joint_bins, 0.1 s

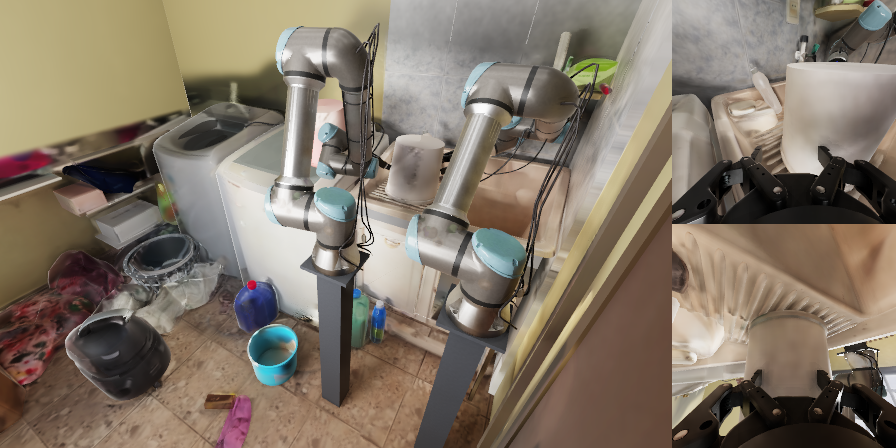R joints 85 -49 76 -66 -42 -146, 581 73 913, -45 78 -42, -87 -48 4, 88. L joints 101 -68 137 -206 -128 -150, 515 276 909, 67 -50 -54, -59 -81 2, 88. Camera -656 -177 1442, 71 42 -56, 51 -86 0

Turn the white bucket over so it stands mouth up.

128 127 127 130 128 128 255 128 127 128 130 128 128 255
